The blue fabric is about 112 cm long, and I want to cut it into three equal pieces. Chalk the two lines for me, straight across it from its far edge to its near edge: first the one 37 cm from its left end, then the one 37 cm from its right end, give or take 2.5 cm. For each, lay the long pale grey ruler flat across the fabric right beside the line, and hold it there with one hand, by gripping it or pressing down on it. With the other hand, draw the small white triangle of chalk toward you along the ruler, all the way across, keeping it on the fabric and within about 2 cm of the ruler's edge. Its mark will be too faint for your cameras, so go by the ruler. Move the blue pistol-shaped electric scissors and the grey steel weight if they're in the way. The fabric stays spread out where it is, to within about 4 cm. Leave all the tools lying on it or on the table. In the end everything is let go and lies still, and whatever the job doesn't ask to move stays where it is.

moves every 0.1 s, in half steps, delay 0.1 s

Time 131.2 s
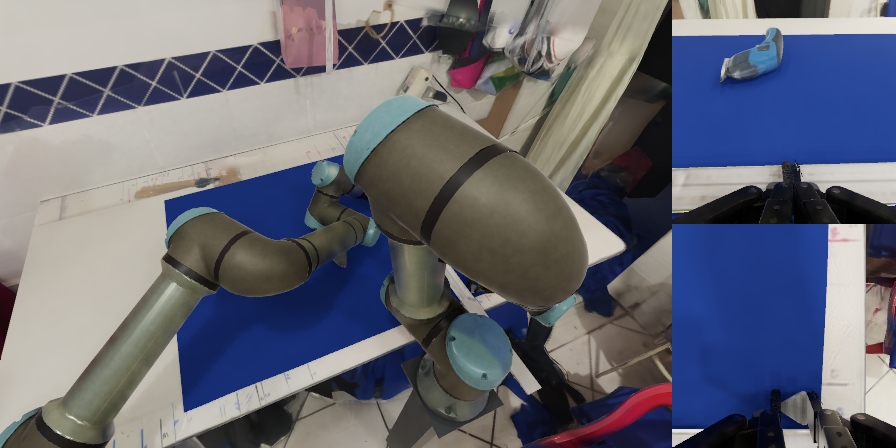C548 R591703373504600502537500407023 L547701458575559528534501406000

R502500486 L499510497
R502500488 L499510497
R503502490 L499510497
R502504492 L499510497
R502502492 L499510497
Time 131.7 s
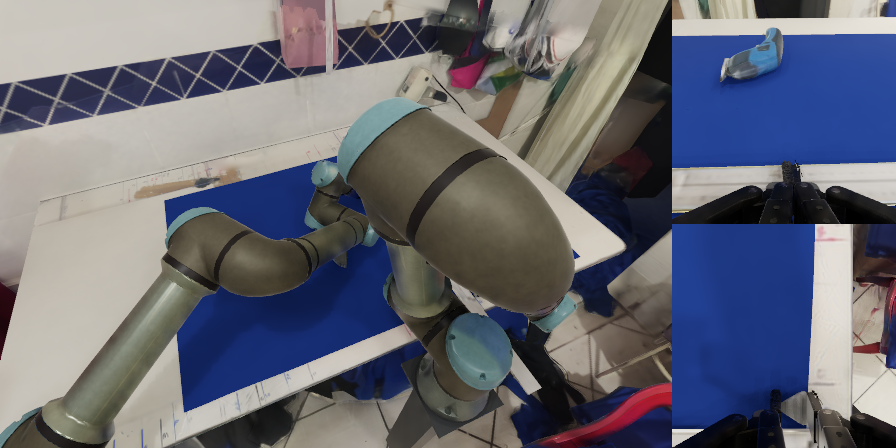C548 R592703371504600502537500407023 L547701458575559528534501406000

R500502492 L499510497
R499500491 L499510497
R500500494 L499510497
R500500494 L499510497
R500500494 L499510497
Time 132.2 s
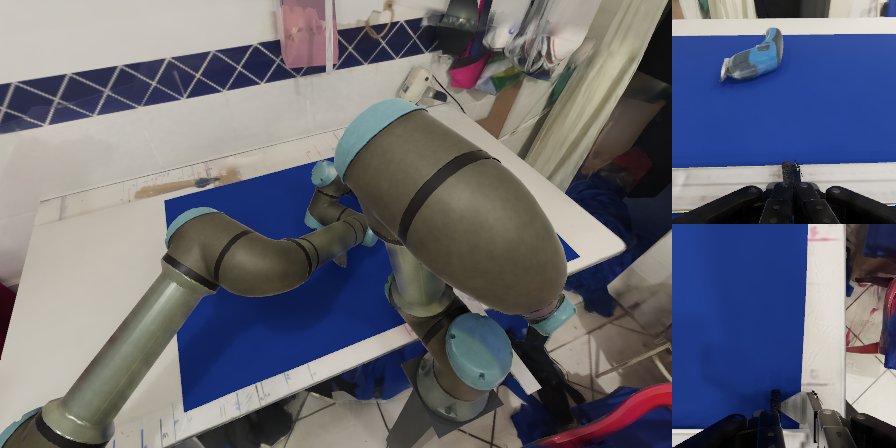C548 R593703369504600502537500407023 L547701458575559528534501406000

R500500494 L499510497
R500502494 L499510497
R502502494 L499510497
R500502494 L499510497
R500500494 L499510497
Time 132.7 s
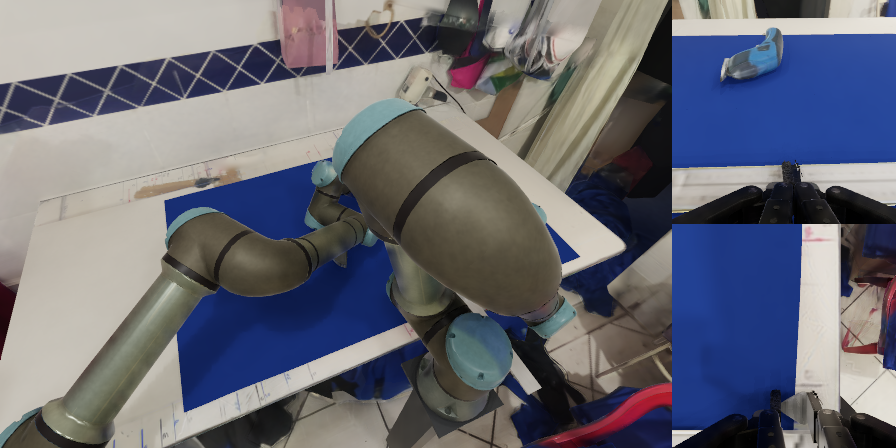C548 R593704368504600502537500407023 L547701458575559528534501406000

R500500494 L499510497
R500500494 L499510497
R499502496 L499510497
L499510497
L499510497
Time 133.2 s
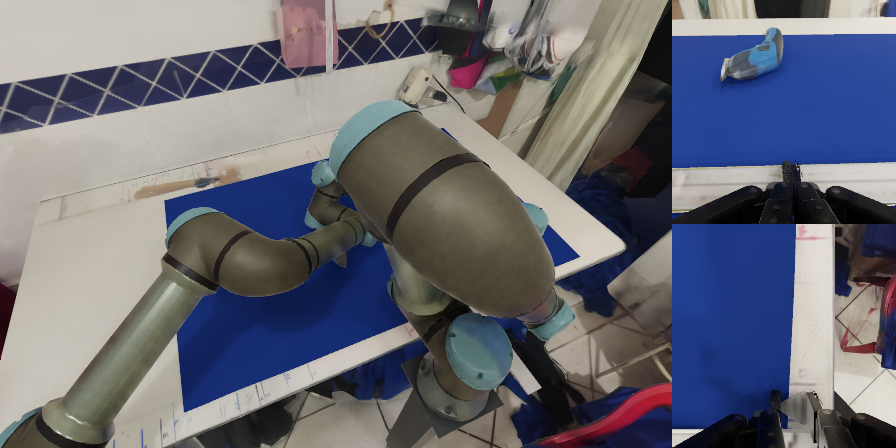C548 R593704367504600502537500407023 L547701458575559528534501406000

L499510497
L501510498
R500500500 L499510497
L499510497
R500498500 L499510497
R500496500 L499510497
L501510498
L501510498
L499510497
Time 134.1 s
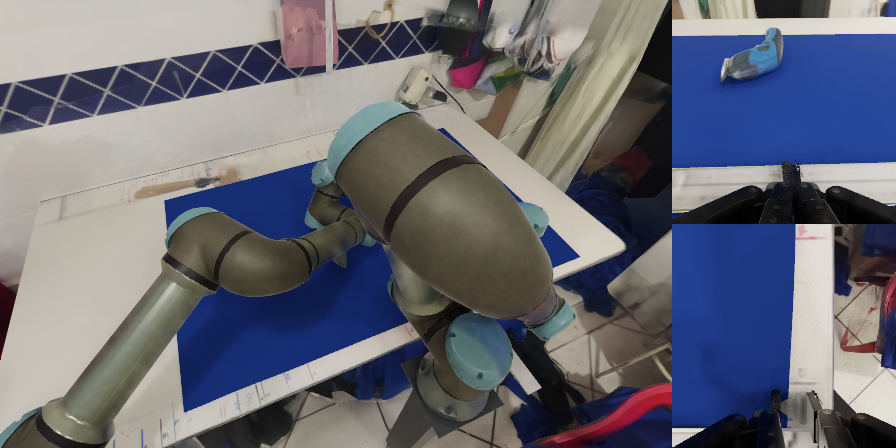C548 R593703367504600502537500407023 L547701458575560528534501406000

L499510497
L499510497
L499510497
L499510497
L499512497
L499512497
R499490502 L499506497
R499482504 L501504498
R495484515 L501500498
R491494522499500502490 L501496498
R490500526 L501492498
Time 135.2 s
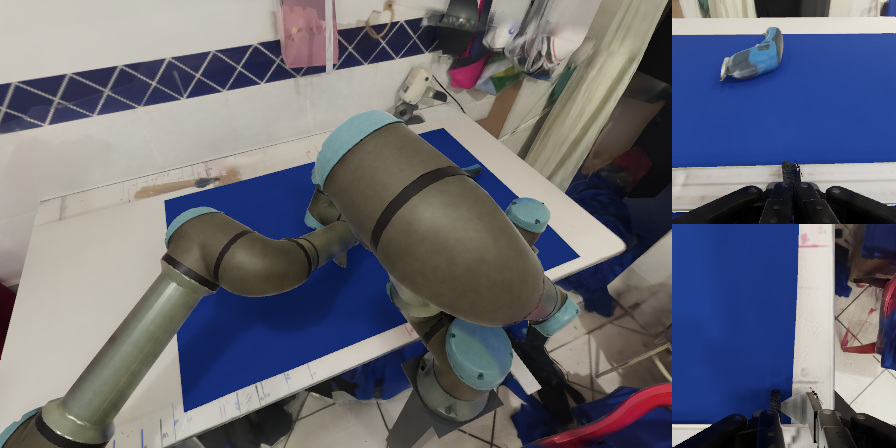C548 R593701369504600502537501407023 L546701458575560528534500406000

R492500527497500503490 L501490498
R492500527 L502486501
R492500527497500503490 L502486501
R490500524 L502484501
R490500526499500504490 L502482501
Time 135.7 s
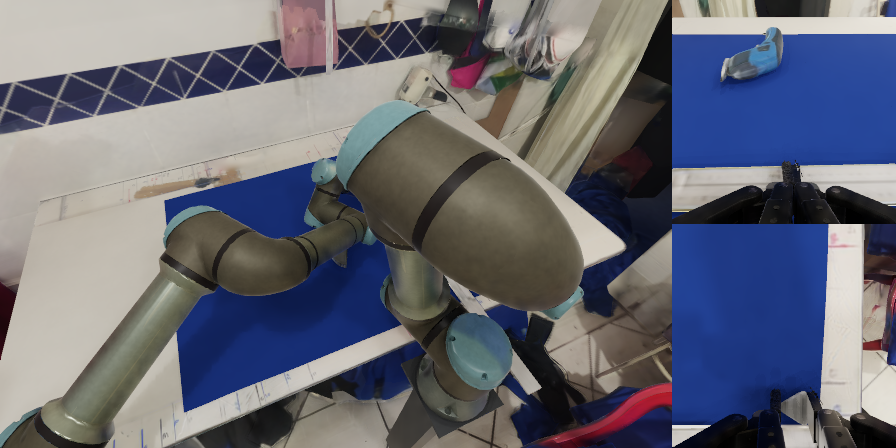C548 R591701375502600501537500407023 L546700458575560527534500406000

R491508522 L502484501503500499540
R495516517 L501486498503500499540
R498514508 L503486499501500498540
R497506501 L503484499500500500540
R496502499499500502528 L502484501500500500540
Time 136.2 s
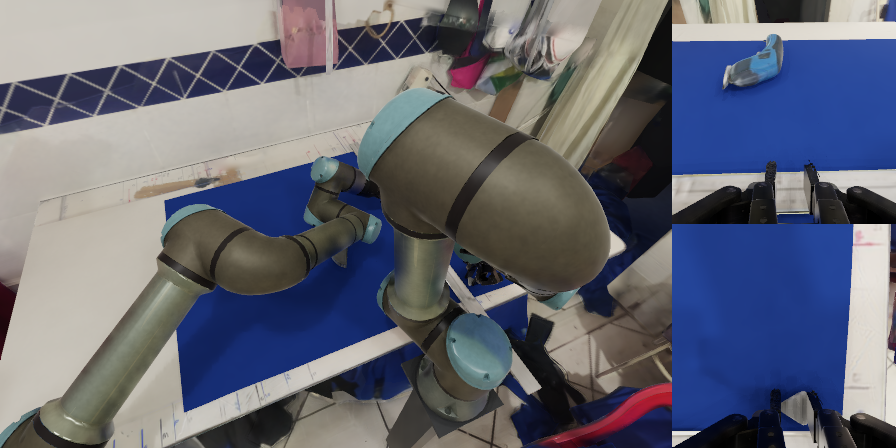C548 R590702379501600500537500407023 L546697458575560528535501406031

R498502499499500502528 L502484501500500500540
R498502499499500502528 L503486499500500500539
R500500500500500500518 L503486499500500500527
R500470500500500500506 L480450491500500500515
R500440500 L460420481
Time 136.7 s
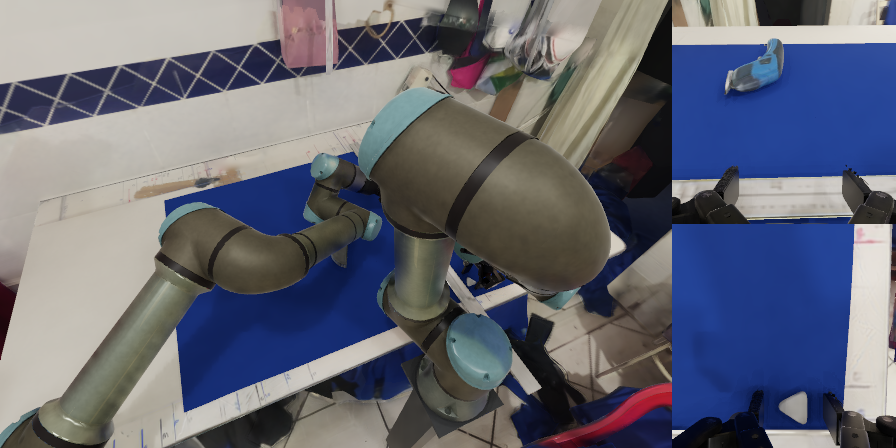C548 R589702379500600500537500407051 L546694458575560528535500406086

R495404517500500500538 L443394476
R485394533500500500537 L442396478
R482384545500500500537 L442396478
R482386545500500500524 L442396478
R489428528500500500511 L465432485
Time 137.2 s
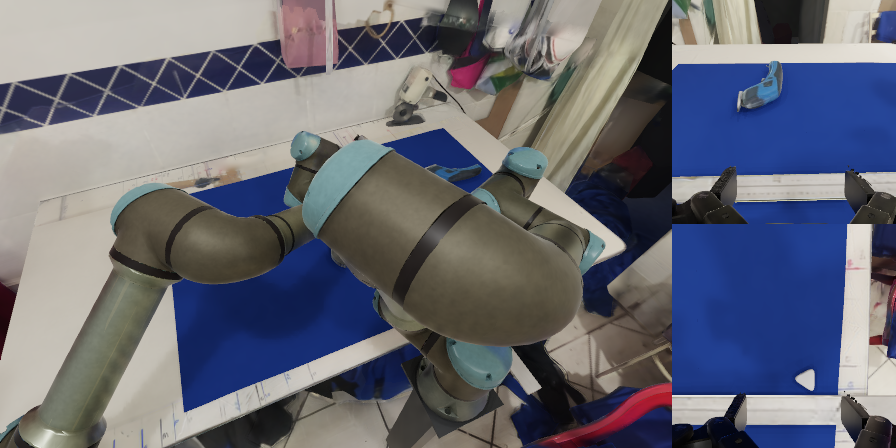C548 R587680384500600500537500407083 L534673453575560528535500406087

R494470511 L485470493
hold
hold
hold
hold
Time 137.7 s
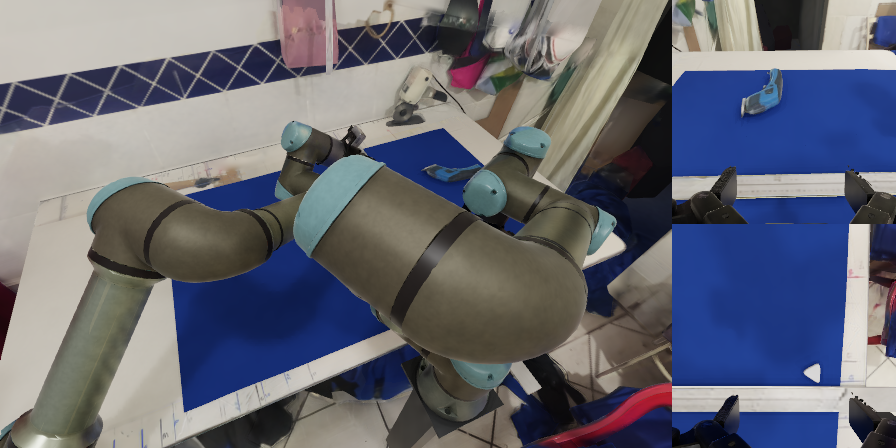C548 R586674387500600500537500407087 L530667452575560528535500406087

hold
hold
hold
hold
hold
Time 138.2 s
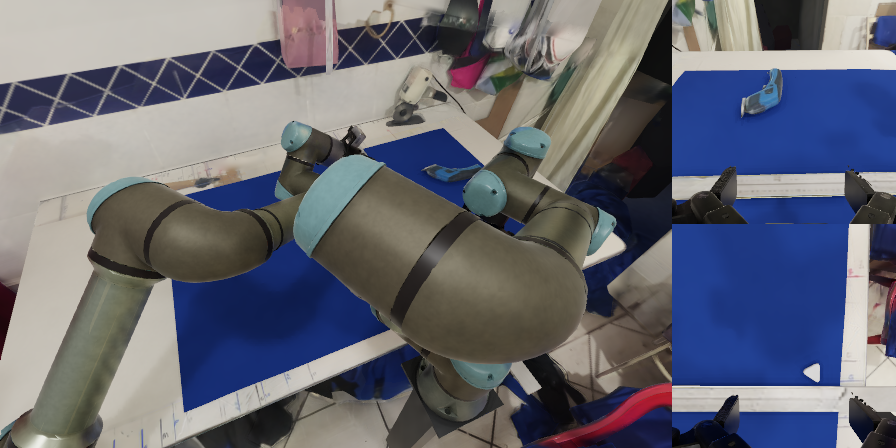C548 R586674387500600500537500407087 L530667452575560528535500406087

hold
hold
hold
hold
hold
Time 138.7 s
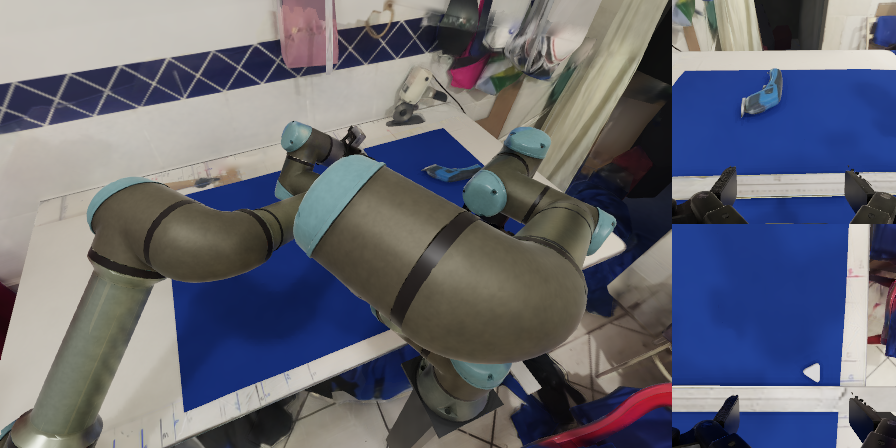C548 R586674387500600500537500407087 L530667452575560528535500406087

done
